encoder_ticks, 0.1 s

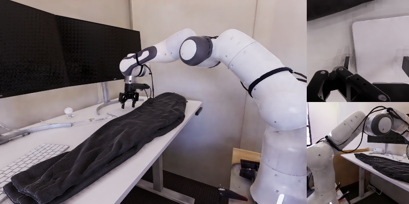R joints -24 47 9 -63 2 116 -4, 760 -224 16, 13 12 -98, 24 96 15, 83. Camera 148 534 297, 47 -85 -25, -88 -47 -4
1772,2586,2149,1336,2074,3370,2004,83

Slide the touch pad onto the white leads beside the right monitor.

1777,2613,2146,1369,2068,3344,2004,84
